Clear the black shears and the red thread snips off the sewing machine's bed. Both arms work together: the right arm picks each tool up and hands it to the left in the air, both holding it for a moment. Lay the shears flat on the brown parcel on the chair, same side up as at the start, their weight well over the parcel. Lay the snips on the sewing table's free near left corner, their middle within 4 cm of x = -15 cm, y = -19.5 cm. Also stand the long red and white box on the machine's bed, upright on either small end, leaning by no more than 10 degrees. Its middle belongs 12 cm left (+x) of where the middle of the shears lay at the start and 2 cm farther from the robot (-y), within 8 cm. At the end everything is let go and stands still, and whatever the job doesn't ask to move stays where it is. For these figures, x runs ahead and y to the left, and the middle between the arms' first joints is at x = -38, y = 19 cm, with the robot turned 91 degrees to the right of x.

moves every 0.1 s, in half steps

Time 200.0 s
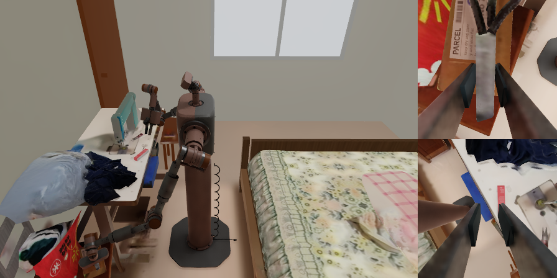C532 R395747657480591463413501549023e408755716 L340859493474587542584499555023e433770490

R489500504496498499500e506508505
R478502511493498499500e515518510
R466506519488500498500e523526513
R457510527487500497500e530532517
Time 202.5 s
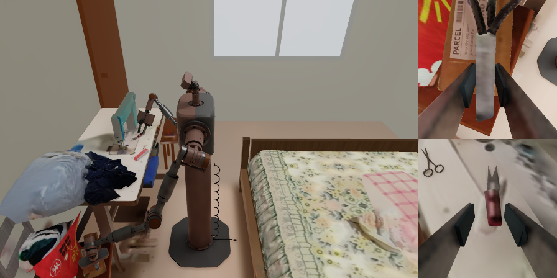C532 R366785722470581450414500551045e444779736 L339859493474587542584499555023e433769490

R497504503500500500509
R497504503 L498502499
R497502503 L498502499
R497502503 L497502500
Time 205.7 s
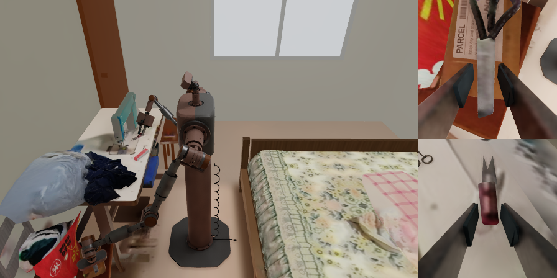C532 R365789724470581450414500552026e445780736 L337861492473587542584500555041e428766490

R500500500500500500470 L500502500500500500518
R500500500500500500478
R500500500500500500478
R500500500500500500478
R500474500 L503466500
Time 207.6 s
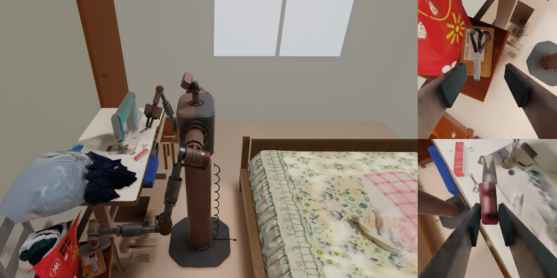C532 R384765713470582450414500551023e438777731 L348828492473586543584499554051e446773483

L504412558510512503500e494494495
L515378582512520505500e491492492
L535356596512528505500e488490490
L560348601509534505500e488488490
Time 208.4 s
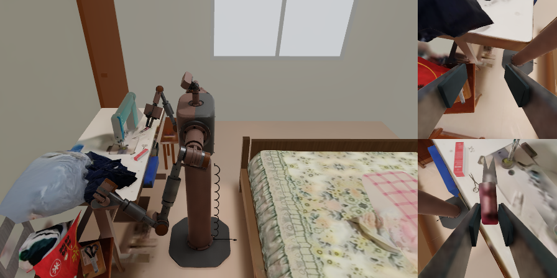C532 R384765713470582450414500551023e438777731 L374779524493582557599498514051e442770480

L578448525492526504500e492492494
L549472512493516502500e495496496
L517488504496506502500e497498497
L503496500
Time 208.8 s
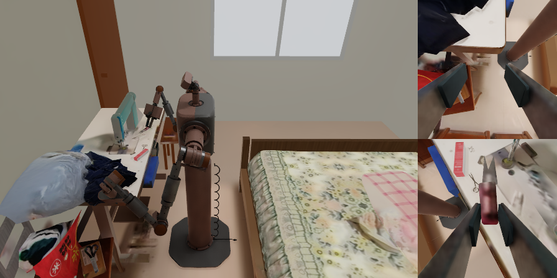C532 R384765713470582450414500551022e438777731 L383774526498584554600500504051e441769479

hold
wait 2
L498500509e495500503
L489498532503500497500e485498511
L478496565e471496520
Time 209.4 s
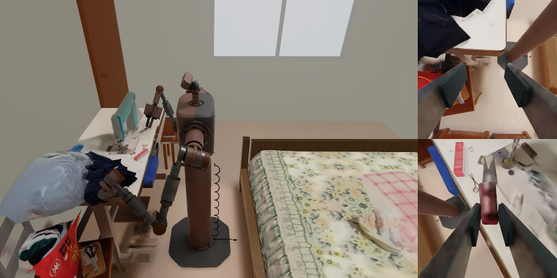C532 R384765713470582450414500551022e438777731 L381773530498584554600499505051e439769481

L471494595505500497500e459494531
L471490621505500497500e449492541
L473484646504502498500e438486550
L483478662504504498500e431480555
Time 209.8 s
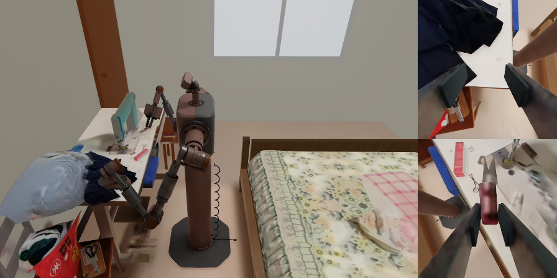C532 R384765713470582450414500551022e438777731 L376771556500582557600496506051e429766489

L494476671e429474561
L507474671500506500500e429470564
L519474671500508503500e431464568
L531476660499508504500e438462566
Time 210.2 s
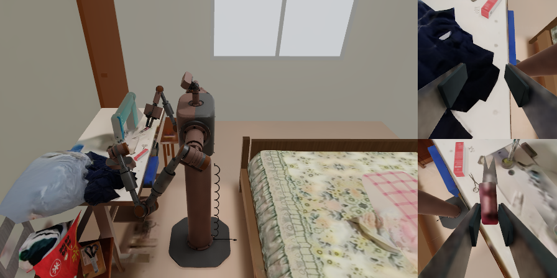C532 R384765713470582450414500551022e438777731 L377766591501582558600495504051e415760501

L540480644498508506500e445462561
L543482624498508506500e453462554
L542488600498506506500e462468546
L534492572499506504500e475476534
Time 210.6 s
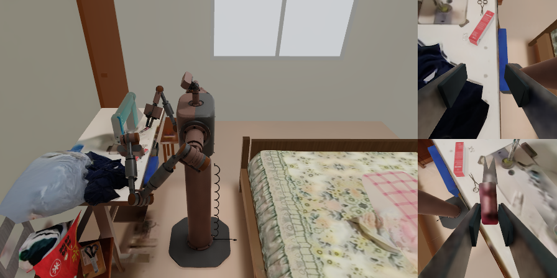C532 R384765713470582450414500551022e438777731 L385763614501582557600499500051e406754511

L521496541e486486520
L509498515e495494506
L502500504
hold
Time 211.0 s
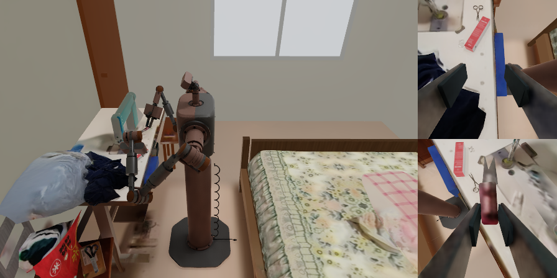C532 R384765713470582450414500551022e438777731 L387762618501582557600499499051e405752514

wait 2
R496498492e497498497
R486494470499494502490e492498494
R474490440499488504490e485494487
R466486410501484506490e478492482
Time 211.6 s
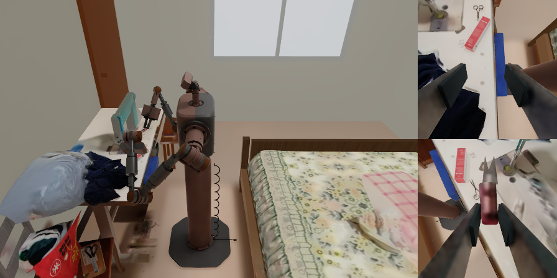C532 R380764705471581449412499548022e436776729 L387762618501582557600499499051e405752514

R464484383499480504490e472490477
R471484362499476504490e469486475
R479486343499474504490e467484470
R492490333499474504490e466482469
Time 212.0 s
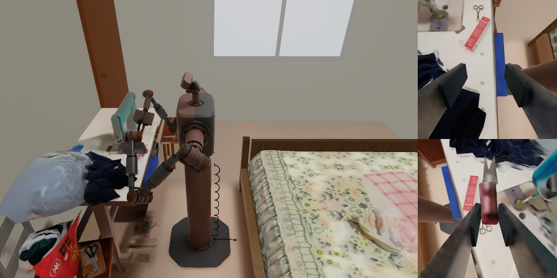C532 R375761676477579443406497534022e430774724 L387762618501582557600499499051e405752514

R508496330500474503490e466482472
R521504336503474500490e465478474
R532514348503476497490e466478475
R539520364504478495490e469480477
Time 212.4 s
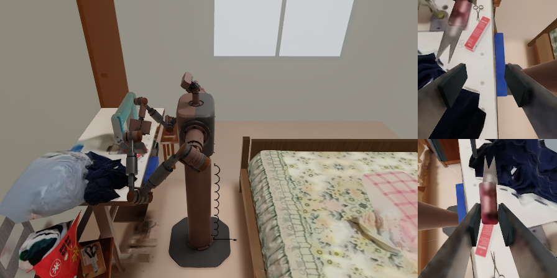C532 R379762643487580441402498519022e423770719 L387762618501582557600499499051e405752514

R543524388505482497490e474480481
R540524411505486497490e479484485
R531522437504490498490e485488490
R519516464503494500490e491492495
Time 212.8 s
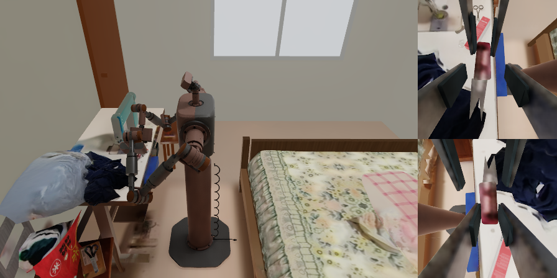C532 R386766627494581442401500510022e419767716 L387762618501582557600499499051e405752514

R509506486e497496497
R503502497
hold
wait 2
R499488502
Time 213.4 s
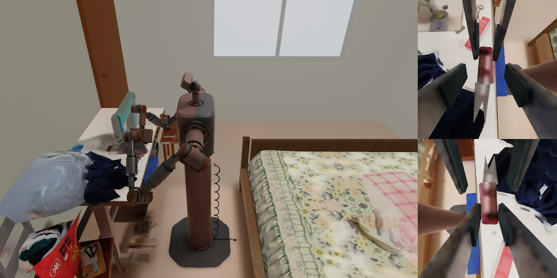C532 R386767626494582443400499509022e419766716 L387762618501582557600499499051e405752514

R499478504500498500490
R501474506
R501474506500498500490
R499484502
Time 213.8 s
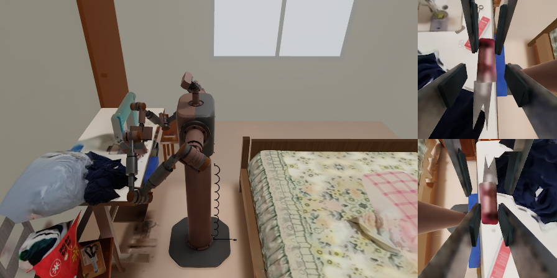C532 R387762627495582443400500508022e416764715 L387762618501582557600499499051e405752514

R499494502
R500500500
hold
L500500500500500500460
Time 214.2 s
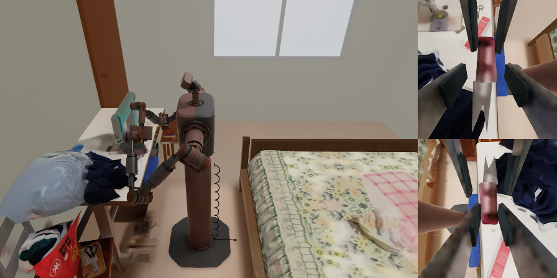C532 R386762627495582443400500508022e416764715 L387762618501582557600499499041e405752514

L500500500500500500460
L500500500500500500469
L500500500500500500476
L500500500500500500476
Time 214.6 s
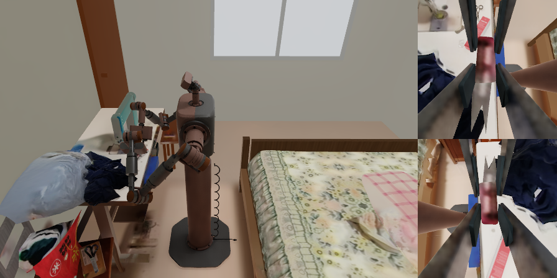C532 R386762627495582443400500508022e416764715 L387762618501582557600499499025e405752514

L500500500500500500476
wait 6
R500500500500500500530
R500500500500500500530
R500500500500500500520
hold
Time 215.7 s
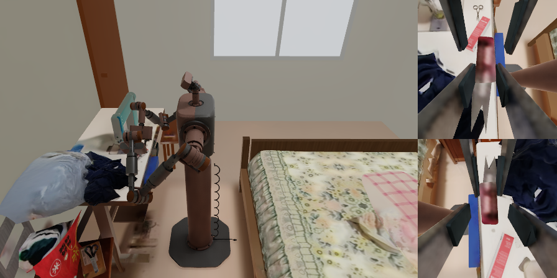C532 R386762627495582443400500508051e415763715 L387762618501582557600499499025e405752514

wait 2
R499474507
R500448513
R520442529
R540446543
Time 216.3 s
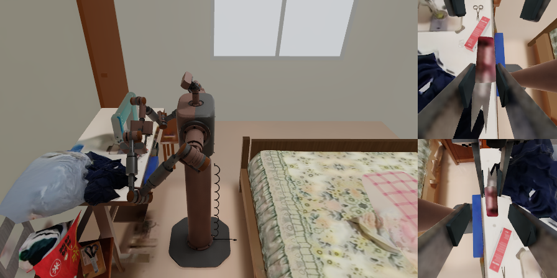C532 R389753631496582443400501508051e412760714 L387762618501582557600499499025e405752514

R550448549
R549450551
R526472529e498496490
R506490508e502502488
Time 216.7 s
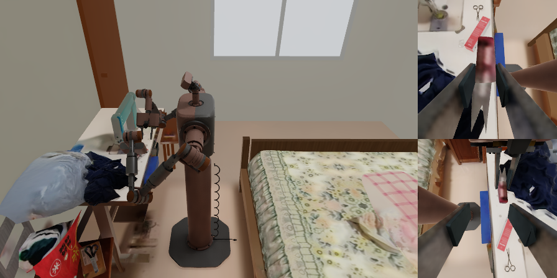C532 R397745639496582443400499507051e411758714 L387762618501582557600499499025e405752514

hold
hold
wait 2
L496504492e502504494
L491516470500504500490e513512477
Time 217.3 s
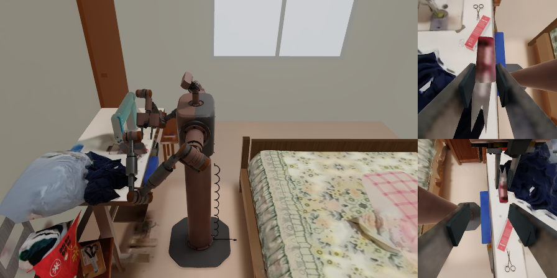C532 R397745639496582443400500507051e411758714 L387763617501582557600500498025e406753512

L486532439498508499490e527524458
L481546409498508496490e540532439
L481554388498510496490e551536425
L486558372498512496490e560534417
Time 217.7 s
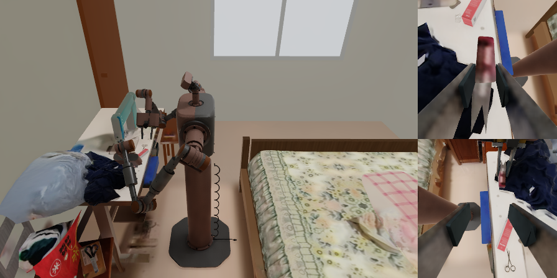C532 R397745639496582443400500507051e411758714 L383772598507583556599499489025e414759500

L494556366500512497490e567530415
L501552369501512498490e567524418
L508546374501512498490e565518424
L511536390500510500490e558510436
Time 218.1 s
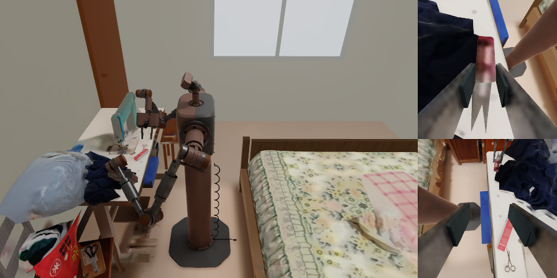C532 R397745639496582443400500507051e411758714 L384782572513582555598499478025e426763485

L510524415502508501490e545506452
L507514451e529502472
L502506478e512500489
L501502496
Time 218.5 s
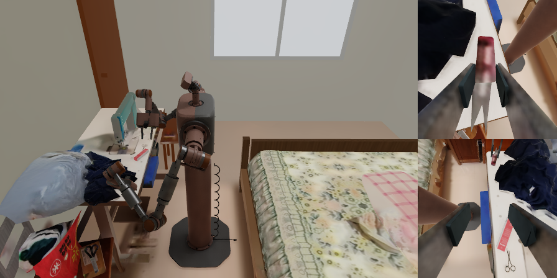C532 R397745639496582443400500507051e411758714 L385785563515582555597499476025e431764479

hold
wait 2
R494506501497502497500e509510505
R486524501490508497500e533536517
R472550506483518496500e567566532
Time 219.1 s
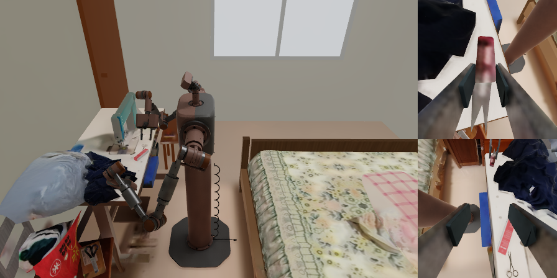C532 R395748639495579439401502511051e416763716 L385785563515582555597499476025e431764479

R461576522478526495500e601588547
R456596541478534498500e630594556
R456610562484538500500e648586560
R465616577493536502500e650568556
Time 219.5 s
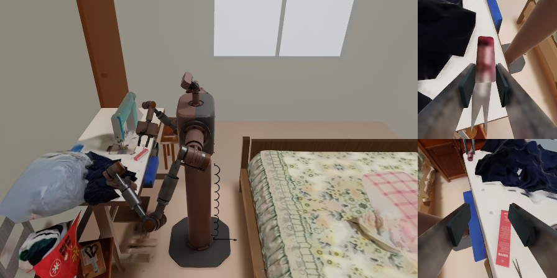C532 R386767647479570432406504533051e440780726 L385785563515582555597499476025e431764479

R478608583500532503500e640548550
R491586573503524503500e610530539
R498556550503516503500e573516524
R501524521502508501500e532506511
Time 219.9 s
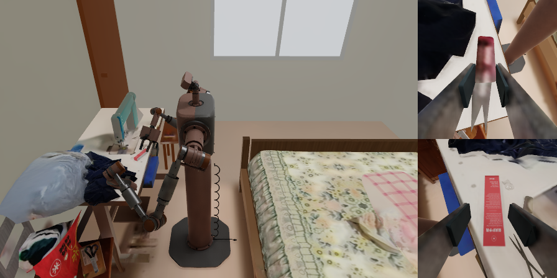C532 R384783660468570437412502547051e461786733 L385785563515582555597499476025e432764479

R501504506
hold
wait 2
R498504499 L501504498
R494508498500498500500 L500506500
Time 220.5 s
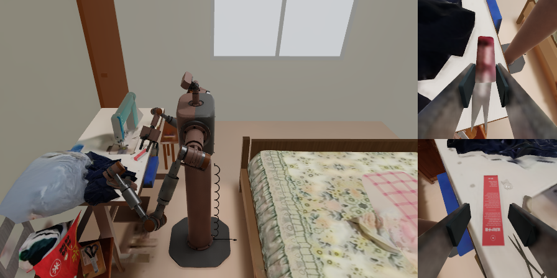C532 R383783660467570437412501547051e462786734 L385785563515582555597499475025e432764479

R494510498 L500508500
R494508498 L500508500
R496508499 L500508500
R498508499 L500506500
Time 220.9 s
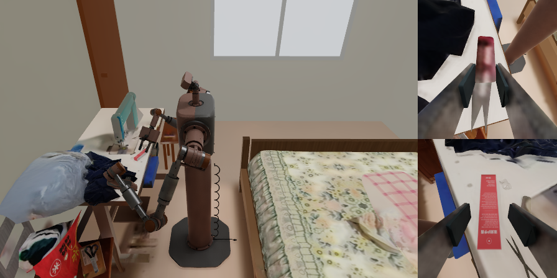C532 R382784660467570436412500547051e462786734 L385786563514582555597500475025e432764479

R498508499 L500506500
R498506499500498500500 L500506500
R498506499 L500506500
R498506499 L500504500
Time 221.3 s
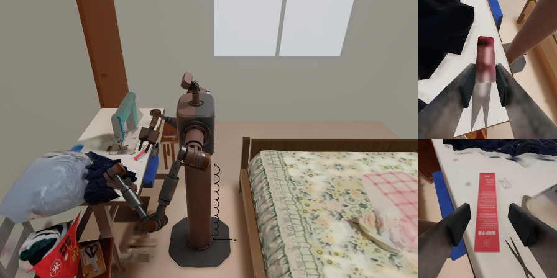C532 R381785660467570436411500546051e462786734 L385787563514582555597500475025e433765479

R500504500 L498504499
R500504500
R500504500 L500504500
R500506500 L500504500
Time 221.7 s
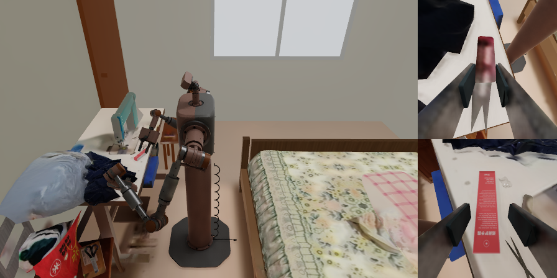C532 R381786660467570436411500546051e463786734 L385788563514582555597500475025e433765479

R500506500 L500504500
R501506498 L500504500
R501504498 L500504500
R500504500 L500504500
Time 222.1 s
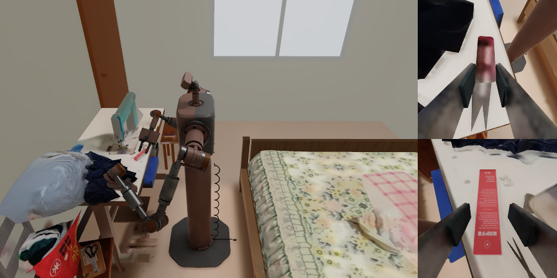C532 R381787660467570436411500546051e463787734 L385789563514582555597500475025e434765479

R500506500 L500504500e499494492
R500506500 L500504500e498494490
hold
hold
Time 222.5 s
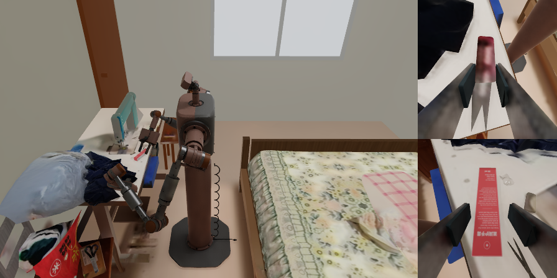C532 R381787660467570436411500546051e464787734 L385789563514582555597500475025e433764478

hold
hold
R500500500500500500471 L500502500499500502526
R500500500500500500471 L500502500499500502526
R500500500500500500489 L497502500500500500517
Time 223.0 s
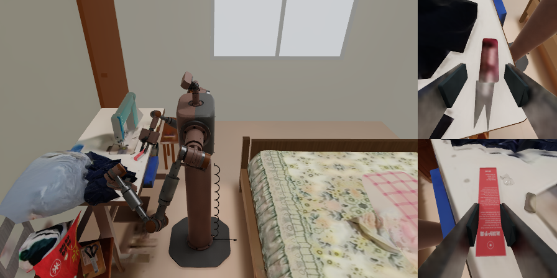C532 R381787660467570436411500546025e464787734 L384789563512582556597502476050e433764478

L503502500
L504502498
L504504498
L504504498
R500470500 L504476498
R500440500 L503448497
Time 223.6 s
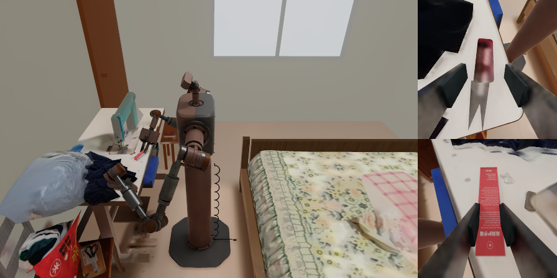C532 R382785660468571437411501546024e461786735 L385787563515582555597499475050e432763478

R502424533502482501500 L498436490
R506422565500466503500 L494434485
R503422585500466500500 L492436481
R503422585500466500500 L492436481
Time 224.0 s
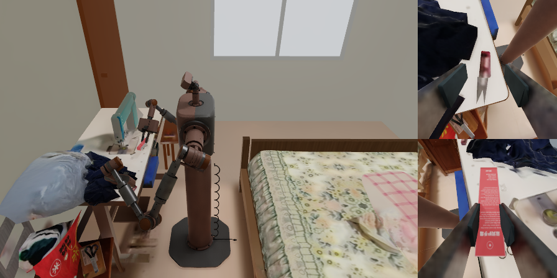C532 R384770672483571431403500525024e447779742 L385774560515582555597499475050e427758476

R504422583500464500500 L494436479
R505422582500464500500 L494436479
R501452550500480500500 L496462486
R496482517 L498488496
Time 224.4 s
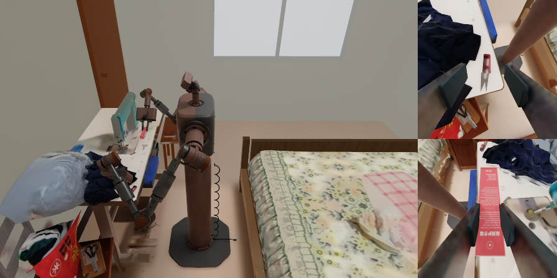C532 R384758685495570429400500507024e435770749 L383763557514582556597500475050e423753475

hold
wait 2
R498500499500498503500e502500501
R494502501502496507500e501498506
R487506503505494512500e501494511
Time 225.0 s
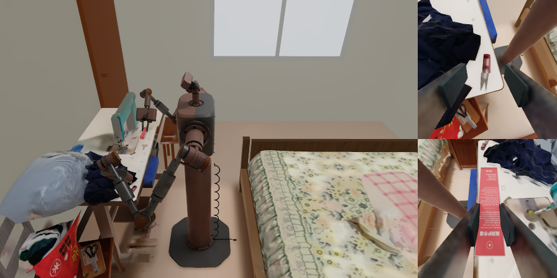C532 R384758685495571430400497504024e435770750 L383763557514582556597500475050e423753475

R481508505509492520500e502492520
R475508505513490529500e500488526
R470510509516486534500e500484531
R466512513521482538500e499480536
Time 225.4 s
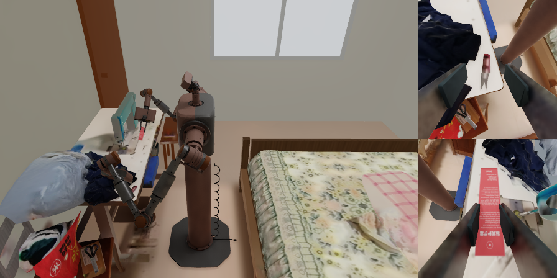C532 R378760686486575436403476493024e435767755 L383763557514582556597500475050e423753475

R462514515524480540500e499478538
R460514517527476543500e501476543
R459514521530474545500e503472547
R460514524533470548500e506470546
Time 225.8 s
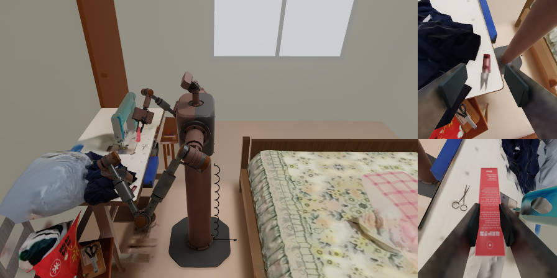C532 R370763689471580447420450468024e436762764 L383763557514582556597500475050e423753475

R460514527536468548500e507470548
R460514529540466546500e509468549
R462512531542464547500e510466547
R465512530541464544500e515466548
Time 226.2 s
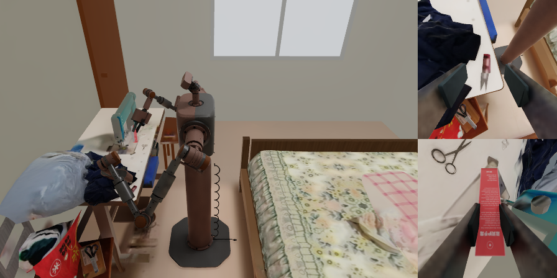C532 R362765695455580460452441435024e438756773 L383763557514582556597500475050e423753475

R470510530542464540500e516466544
R475510531544462538500e517468542
R477510531543462536500e520468542
R481508529540466533500e521470538
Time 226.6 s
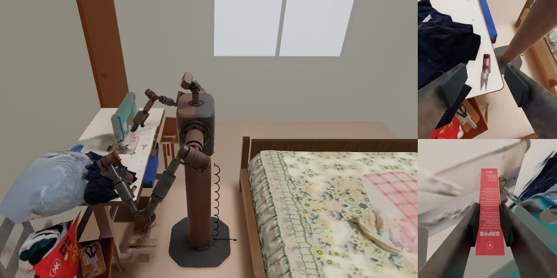C532 R356767701442576470490457410024e442750782 L383763557514582556597500475050e423753475

R486506527540466530500e522470536
R490508525540468527500e520472532
R492506522535472524500e520474529
R495506519530474520500e521478525
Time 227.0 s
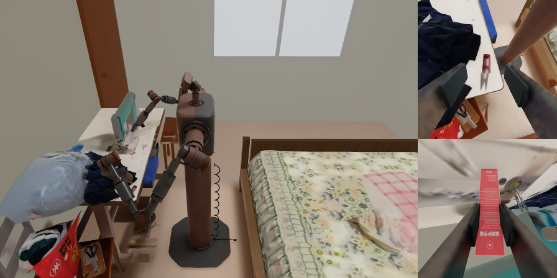C532 R354768706434571476517483403024e445745788 L383763557514582556597500475050e423753475

R496506517526478516500e518482520
R499504514521484512500e514486517
R500502510515488510500e511488512
R499502504508492506500e506492508
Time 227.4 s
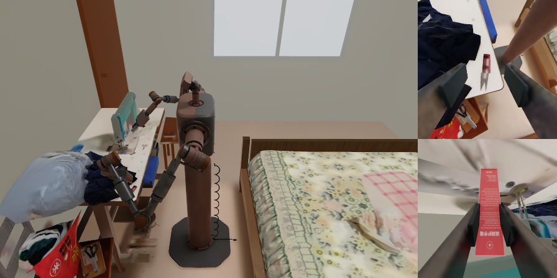C532 R354769708431569478529498404024e448742791 L383763557514582556597500475050e423753475

Re503498503
hold
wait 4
R500502500
R500506500
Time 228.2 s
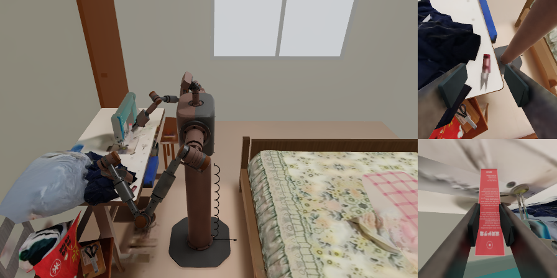C532 R354769708430568477530499405024e448742791 L383763557514582556597500475050e423753475

R500506500
R500506500
R500504500e502512494
R500506500e502512494
